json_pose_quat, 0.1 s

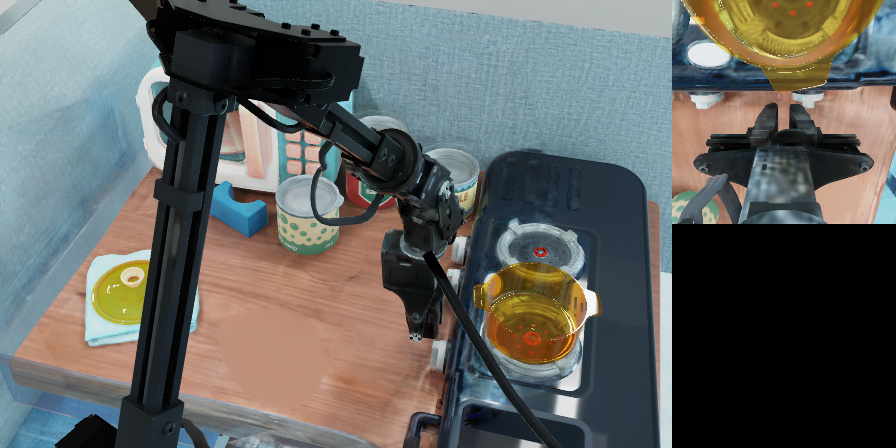R 304 -108 37, 1 -8 -100, -100 -8 -1, 13. Camera -206 -194 626, 70 24 -68, 32 -95 0
{"arm": {"position": [0.304, -0.108, 0.037], "rotation": [0.025, 0.734, -0.678, 0.031], "gripper": 0.013}}

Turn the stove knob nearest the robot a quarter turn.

{"arm": {"position": [0.292, -0.110, 0.039], "rotation": [0.022, 0.738, -0.673, 0.037], "gripper": 0.012}}
